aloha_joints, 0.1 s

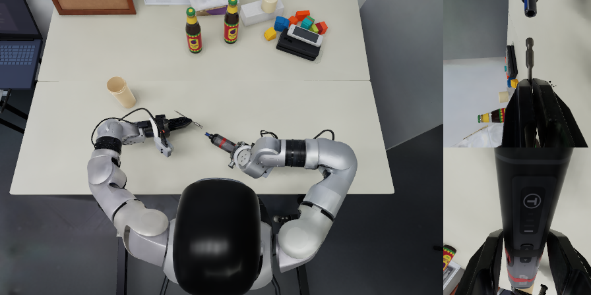R joints -89 -47 83 -26 -68 -52 48, 251 -30 66, 43 19 -88, -84 44 -31, 36. L joints -55 56 -53 50 60 -68 39, 328 121 86, 33 -91 -24, -12 21 -97, 2. Camera 38 8 808, 29 1 -96, 6 -100 1
[-0.966, 0.975, -0.923, 0.872, 1.054, -1.190, 0.684, 0.03, -1.545, -0.821, 1.452, -0.462, -1.195, -0.907, 0.838, 0.43]

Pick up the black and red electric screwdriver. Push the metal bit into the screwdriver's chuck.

[-0.974, 0.987, -0.915, 0.840, 1.053, -1.187, 0.688, 0.00, -1.553, -0.824, 1.446, -0.469, -1.207, -0.908, 0.837, 0.00]
